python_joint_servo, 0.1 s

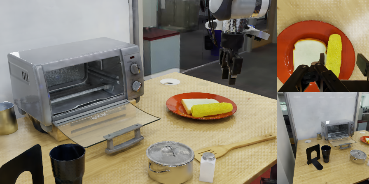R joints -24 7 -26 -127 5 133 -83, 344 -413 136, -1 0 -100, -47 88 1, 60. Camera 234 798 519, 32 -88 -34, -94 -34 0
arm.servo_j([-0.424, 0.130, -0.457, -2.220, 0.094, 2.326, -1.453])
arm.gripper.move(0.060)

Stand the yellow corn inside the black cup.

arm.servo_j([-0.426, 0.155, -0.453, -2.233, 0.114, 2.368, -1.464])
